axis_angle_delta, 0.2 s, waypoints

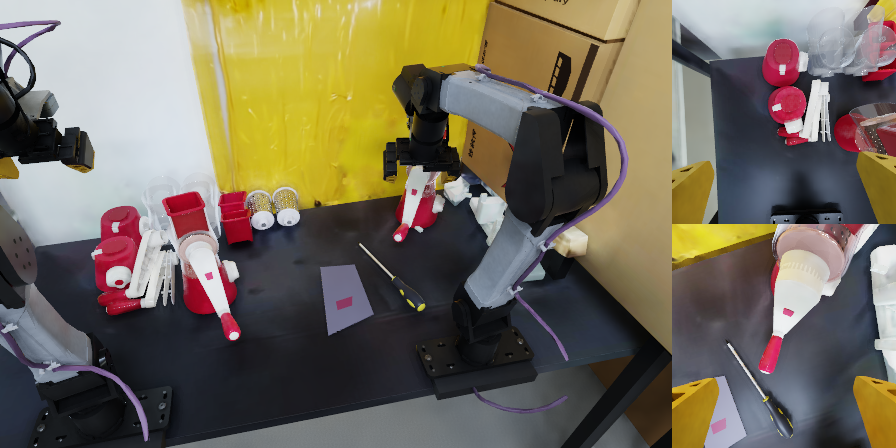R 301 -290 201, 34 -13 -93, -25 -97 4, 92. L 278 358 312, 45 1 -89, 0 -100 -1, 93. Camera -371 20 665, 76 -16 -63, -20 -98 1

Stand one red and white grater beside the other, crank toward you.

right position: 7.7 -3.6 6.7; rotation: -0.15 -0.52 -0.84 23.4; gripper: 9.3
left position: 0.0 0.0 0.0
